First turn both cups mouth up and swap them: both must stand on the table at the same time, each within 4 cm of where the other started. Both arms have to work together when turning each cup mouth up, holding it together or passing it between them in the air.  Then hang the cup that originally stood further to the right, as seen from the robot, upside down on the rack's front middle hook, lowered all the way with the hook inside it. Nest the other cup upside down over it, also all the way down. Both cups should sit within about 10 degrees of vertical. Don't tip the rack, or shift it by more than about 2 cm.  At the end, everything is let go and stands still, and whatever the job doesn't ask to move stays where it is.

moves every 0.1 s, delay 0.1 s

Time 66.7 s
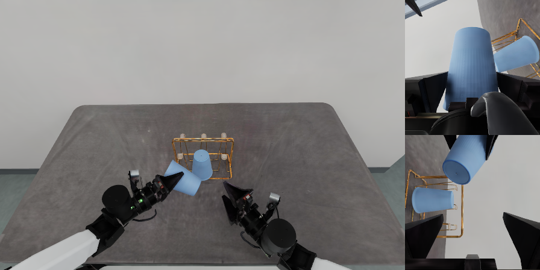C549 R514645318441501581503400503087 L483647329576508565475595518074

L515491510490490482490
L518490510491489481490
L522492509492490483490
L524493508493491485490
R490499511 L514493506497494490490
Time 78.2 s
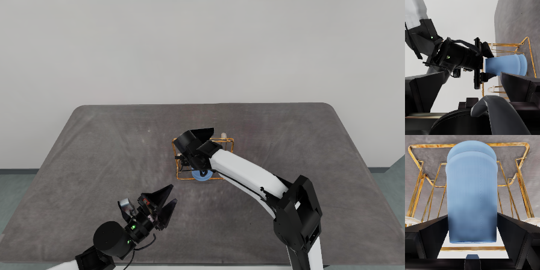C549 R498667362501578562400499503064 L479646315565500576502600499088

R500500499499500500514
R500500499499500500512
R501499501
R501498502
R500498501
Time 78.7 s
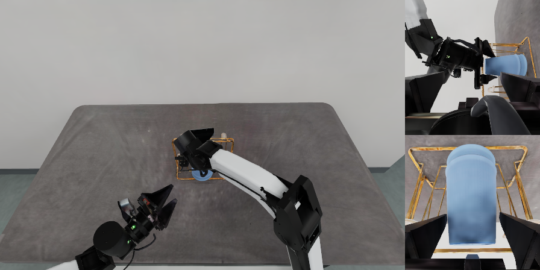C549 R498667361500579561400498502076 L479646315565500576502600499088

R500499501
R501495496
R501489491
R501476482
R500465475
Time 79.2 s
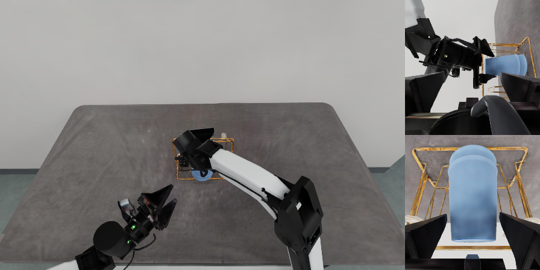C549 R498664358501580561400500502076 L479646315565500576502600499088

R501459469
R502459467
R503475479
R504491491
R503501499
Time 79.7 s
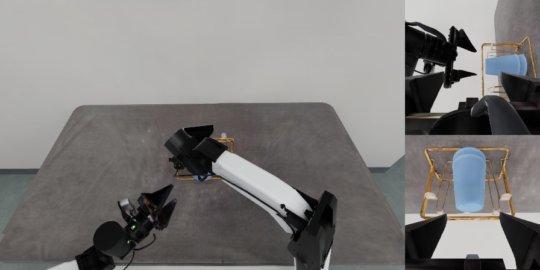C549 R497649347500579561400499501076 L479646315565500576502600499088

R502501500
R502501500
R502501500
hold
hold
hold
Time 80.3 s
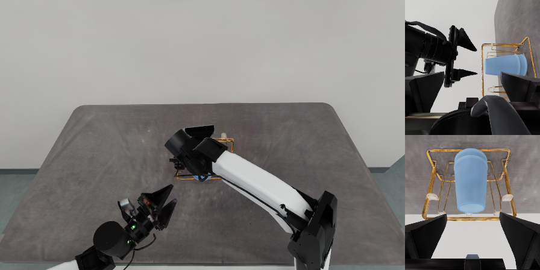C549 R497649347500579561400499502076 L479646315565500576502600499088

hold
hold
hold
hold
hold
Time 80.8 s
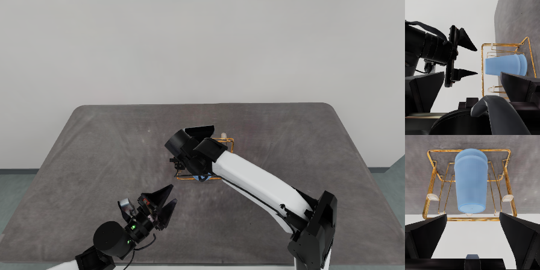C549 R497649347501579561400499502076 L479646315565500576502600499088

hold
hold
hold
hold
hold
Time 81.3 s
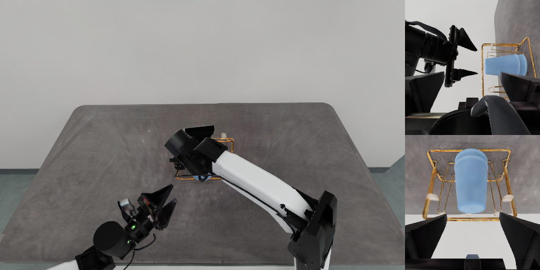C549 R497649347501579561400499502076 L479646315565500576502600499088

done
